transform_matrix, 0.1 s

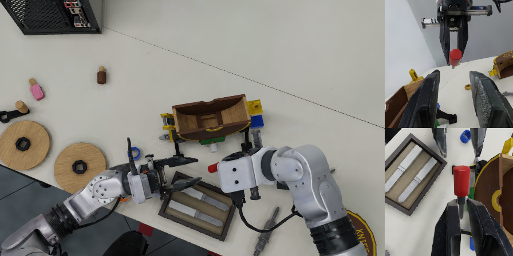R 295 -33 167, -4 62 -79, 78 51 36, 7. L 262 23 157, 48 -84 24, -76 -54 -37, 29. Camera 105 -38 942, 28 11 -95, 37 -93 0
right matrix: -0.626 0.778 -0.041 0.295 0.596 0.513 0.617 -0.033 0.502 0.362 -0.786 0.167; gripper: 0.007
left matrix: -0.443 -0.759 0.478 0.262 0.006 -0.535 -0.845 0.023 0.897 -0.371 0.242 0.157; gripper: 0.029

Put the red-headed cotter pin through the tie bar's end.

right matrix: -0.627 0.778 -0.041 0.295 0.596 0.514 0.617 -0.033 0.501 0.362 -0.786 0.167; gripper: 0.000
left matrix: -0.432 -0.755 0.494 0.270 -0.025 -0.537 -0.843 0.003 0.901 -0.377 0.214 0.163
